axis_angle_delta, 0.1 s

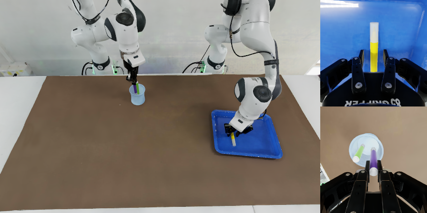R 364 -143 177, 0 0 -100, 97 -23 0, 16. L 603 374 16, -2 1 -100, -7 -100 0, 42. Camera 1050 -31 878, -59 2 -80, 3 100 1

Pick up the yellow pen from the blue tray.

right position: -0.1 0.4 -2.9; rotation: -0.03 0.11 -0.99 1.4; gripper: 0.0
left position: 0.1 -0.1 -0.4; rotation: -0.39 -0.92 0.02 1.1; gripper: 0.2
